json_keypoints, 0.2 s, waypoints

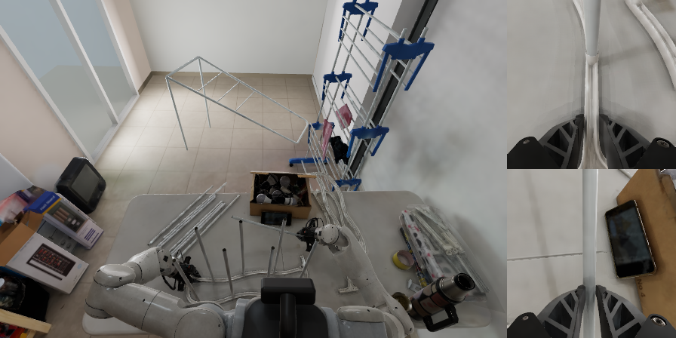R 454 -142 111, 40 47 -79, 92 -17 36, 11. L 268 343 13, -1 -53 -85, -100 3 0, 14. Camera -107 80 1196, 68 1 -74, 3 -100 1
{"right": {"points": [406.3, -198.7, 205.4, 439.4, -139.1, 105.4, 468.3, -144.4, 116.7]}, "left": {"points": [269.3, 407.0, 114.9, 250.3, 343.6, 13.4, 284.8, 342.4, 13.5]}}

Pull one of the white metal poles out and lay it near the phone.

{"right": {"points": [419.0, -188.1, 202.1, 456.0, -136.7, 99.7, 474.4, -139.2, 107.0]}, "left": {"points": [269.0, 407.3, 114.9, 257.3, 343.5, 13.5, 277.3, 342.8, 13.5]}}
